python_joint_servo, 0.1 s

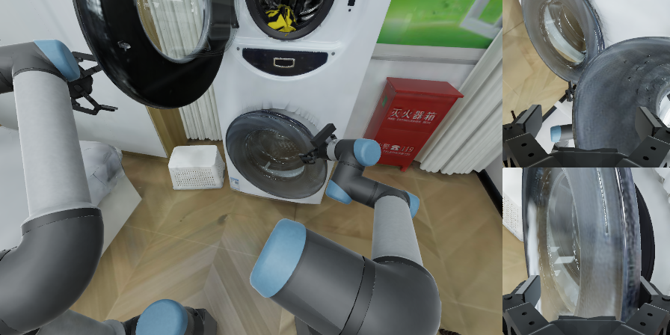R joints -215 -104 129 -152 -47 -66, 534 -256 631, 75 30 -59, 57 -76 33, 85. L joints -159 -87 62 -64 -151 -27, 471 338 943, 30 -82 -49, 58 -25 77, 85. Camera -110 -4 1231, 68 -2 -73, -6 -100 -3
right.servo_j([-3.751, -1.815, 2.258, -2.651, -0.825, -1.160])
right.gripper.move(0.085)
left.servo_j([-2.781, -1.521, 1.079, -1.111, -2.628, -0.464])
left.gripper.move(0.085)

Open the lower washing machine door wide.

right.servo_j([-3.715, -1.943, 2.336, -2.642, -0.891, -1.052])
